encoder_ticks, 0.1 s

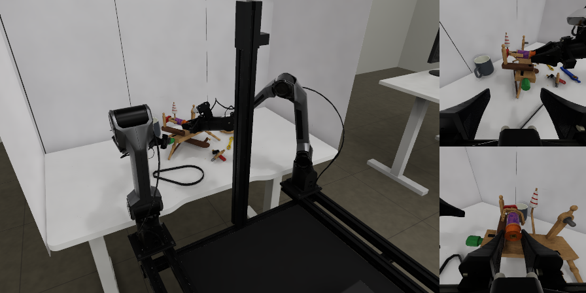R joints 46 103 -51 18 -35 -13, 380 15 145, 80 55 -25, 56 -83 -1, 30. L joints -3 79 -31 76 -42 -48, 331 166 139, 65 -64 -41, -71 -71 -1, 100. Camera -711 420 705, 77 -40 -50, -46 -89 0
2571,3218,1473,2258,1649,1898,30,2017,2942,1690,2910,1575,1501,100

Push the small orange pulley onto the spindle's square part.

2563,3226,1453,2250,1663,1899,19,2017,2942,1690,2910,1575,1501,100
